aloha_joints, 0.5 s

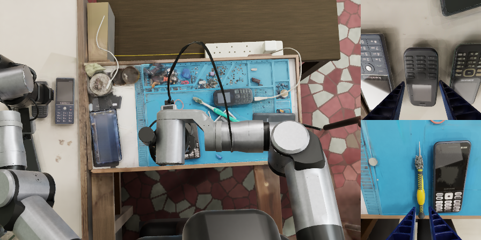R joints -78 -13 76 -84 -69 84 -6, 270 60 44, 0 -1 -100, 5 -100 1, 22. L joints -49 51 -26 -42 63 80 -80, 430 445 22, -4 -1 -100, 3 100 -2, 54. Camera 225 52 1417, 9 -1 -100, -4 -100 0
[-0.860, 0.894, -0.459, -0.728, 1.093, 1.390, -1.397, 0.52, -1.354, -0.231, 1.322, -1.463, -1.202, 1.467, -0.098, 0.21]

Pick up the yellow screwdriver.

[-0.848, 0.934, -0.448, -0.810, 1.105, 1.438, -1.436, 0.54, -1.342, -0.222, 1.341, -1.437, -1.189, 1.443, -0.107, 0.21]
